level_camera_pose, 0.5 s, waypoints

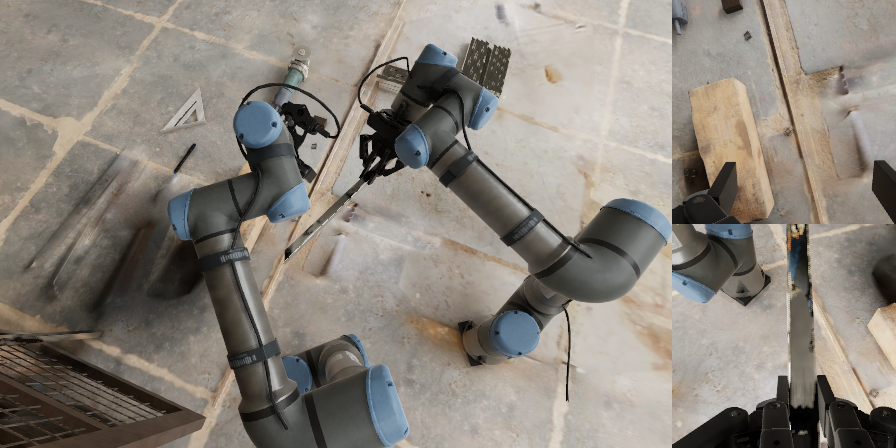R 79 826 453, -43 75 -50, -75 0 66, 20. L -108 791 468, 7 95 32, 81 14 -57, 88. Camera 1269, 0 93 37, 100 0 0
R520706363457575450425500566020 L473698367507595532581514443088

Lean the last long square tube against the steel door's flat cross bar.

R520706363457575450425500566000 L511689352531588535576500435088
